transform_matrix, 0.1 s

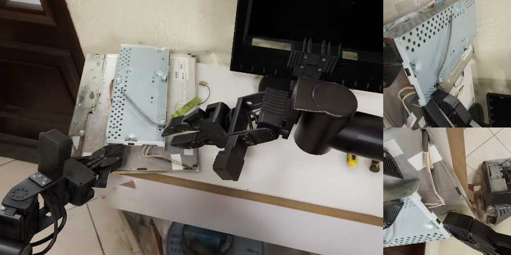R 483 207 38, 33 73 -60, 29 52 80, 29. L 457 324 40, 66 -60 -45, -67 -74 1, 0. Camera 39 227 707, 56 -8 -82, -15 -99 0
right matrix: -0.896 0.294 0.331 0.483 0.441 0.521 0.731 0.207 0.042 0.801 -0.597 0.038; gripper: 0.029
left matrix: 0.339 -0.667 0.663 0.457 -0.295 -0.745 -0.599 0.324 0.893 0.008 -0.449 0.040; gripper: 0.000

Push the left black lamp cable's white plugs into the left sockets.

right matrix: -0.899 0.299 0.319 0.478 0.434 0.533 0.726 0.208 0.047 0.791 -0.609 0.032; gripper: 0.028
left matrix: 0.309 -0.735 0.604 0.449 -0.333 -0.678 -0.655 0.330 0.891 0.002 -0.454 0.041
